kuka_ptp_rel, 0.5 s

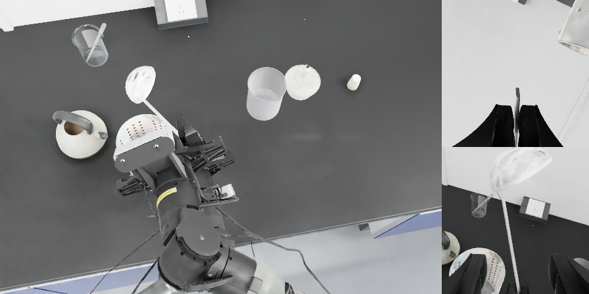R joints 54 100 -112 -50 66 40, 374 -20 402, 91 6 -42, 18 -95 25, 45. L joints -60 121 -94 93 63 49, 425 -49 249, 99 7 -11, -11 94 -33, 3. Camera 98 -55 990, 38 -7 -92, -19 -98 0

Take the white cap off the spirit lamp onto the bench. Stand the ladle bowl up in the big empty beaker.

R: PTP_REL {A1 2.46, A2 1.26, A3 -1.44, A4 -1.93, A5 0.90, A6 1.18}
R: GRIP(44.6)
L: PTP_REL {A1 -0.03, A2 0.31, A3 -0.16, A4 -0.03, A5 0.14, A6 -0.16}
L: GRIP(0.0)
